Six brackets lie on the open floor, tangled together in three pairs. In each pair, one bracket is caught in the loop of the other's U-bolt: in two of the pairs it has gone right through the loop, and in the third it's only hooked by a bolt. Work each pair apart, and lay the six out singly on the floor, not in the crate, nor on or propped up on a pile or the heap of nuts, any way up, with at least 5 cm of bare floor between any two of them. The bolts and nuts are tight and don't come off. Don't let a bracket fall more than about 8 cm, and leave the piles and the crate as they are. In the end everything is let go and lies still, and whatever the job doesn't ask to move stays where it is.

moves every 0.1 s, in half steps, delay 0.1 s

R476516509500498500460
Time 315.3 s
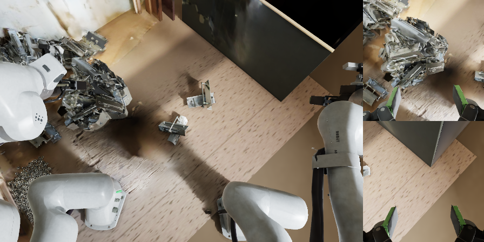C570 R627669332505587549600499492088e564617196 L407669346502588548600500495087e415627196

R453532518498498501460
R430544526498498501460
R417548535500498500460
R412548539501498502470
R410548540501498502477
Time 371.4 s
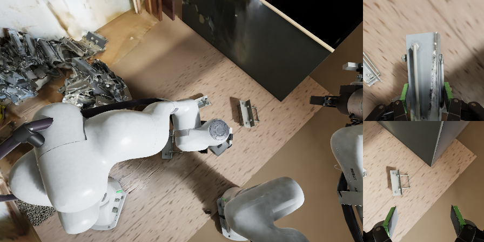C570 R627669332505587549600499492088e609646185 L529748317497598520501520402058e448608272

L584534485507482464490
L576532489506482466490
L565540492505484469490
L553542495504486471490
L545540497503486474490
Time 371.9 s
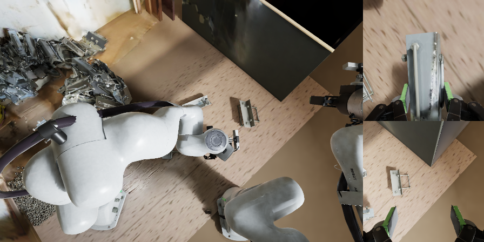C570 R627669332505587549600499492088e609646185 L540754315512596525511524403058e455612273

L536534496503488479490
L527530496501490484490
L521524497499492489490
L514520498498494492490
L512518497497494493490
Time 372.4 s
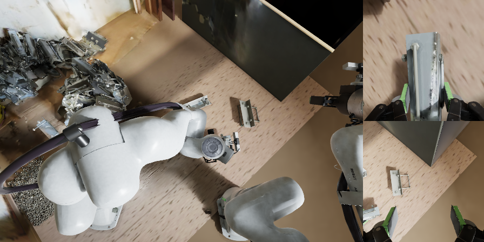C570 R627669332505587549600499492088e609646185 L544760315517595528516525404058e461616273

L510516498497496493490
L509516496497496493490
L507518497498496492490
L507514497498494492490
L509508496497494493490
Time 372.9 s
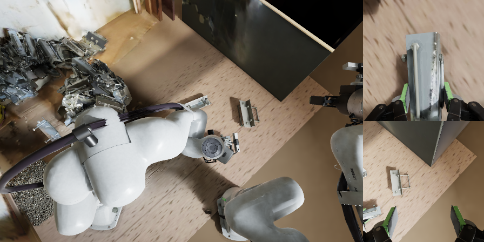C570 R627669332505587549600499492088e609646185 L544763316517594528516525405058e463617273

L508502494497494493490
L508498494497494493490
L508498494497494493490
L507498492497496493490
L504500494497496495522
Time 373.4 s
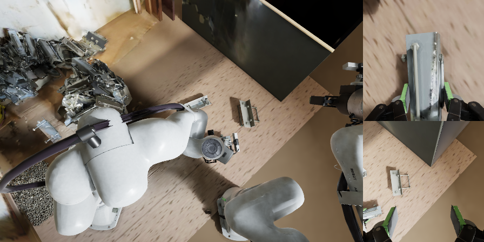C570 R627669332505587549600499492088e609646185 L545763315519594528518524405058e464618273

L500500496498498496522
L496502497499498498522
L495502498500500500515
L493504499
L492504497
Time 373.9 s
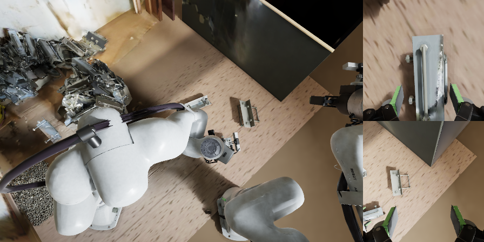C570 R627669332505587549600499492088e609646185 L546763315520594527519524405080e464618273

L494504496
L494504496
L494504496
L495502498
L496502500
hold
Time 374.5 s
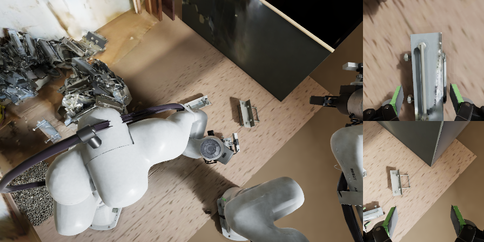C570 R627669332505587549600499492088e609646185 L545764315520594527519524405080e463617273

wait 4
L497476495
L492454488
L485420478500500500508
L476388472498500501508
L471364472498500501507
L467350476
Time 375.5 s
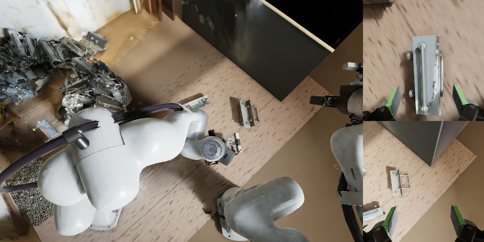C570 R627669332505587549600499492088e609646185 L545751312521594528519524405087e455612270

L467346487
L471350489
L475394494
L480438494
L483476492
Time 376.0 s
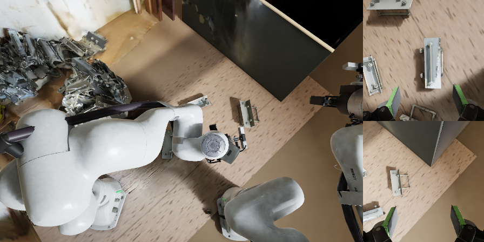C570 R627669332505587549600499492088e609646185 L543730311521593529520525405087e440604266

L486498493
L491502495495502504500
L495498498
L498494501
L501492502
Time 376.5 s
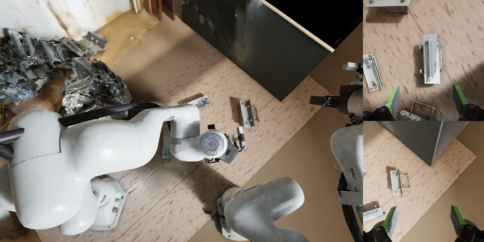C570 R627669332505587549600499492088e609646185 L541730310520594526519523404087e438603266

L503492501
L503492501
L503494501
L503496501
hold
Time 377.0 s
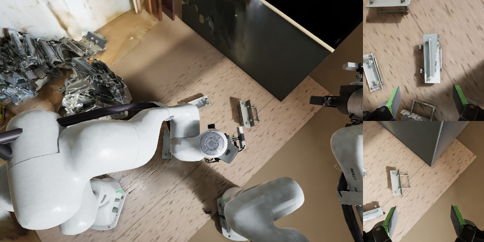C570 R627669332505587549600499492088e609646185 L541729310520594526519523404087e437603265

hold
hold
hold
hold
hold
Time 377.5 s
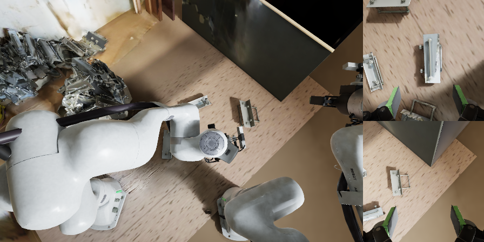C570 R627669332505587549600499492088e609646185 L541729310520594527519523404087e437603265

hold
hold
hold
hold
hold
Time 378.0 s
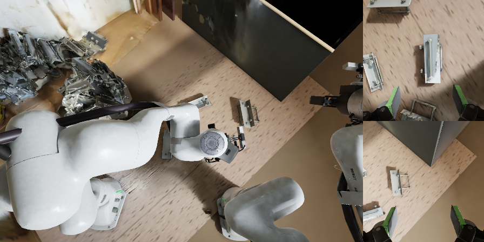C570 R627669332505587549600499492088e609646185 L541729310520594527519523404087e437603265

hold
hold
hold
hold
hold
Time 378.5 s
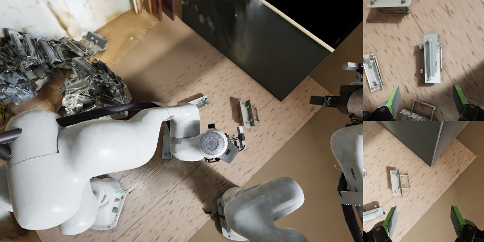C570 R627669332505587549600499492088e609646185 L541729310520594527519523404087e437603265

done
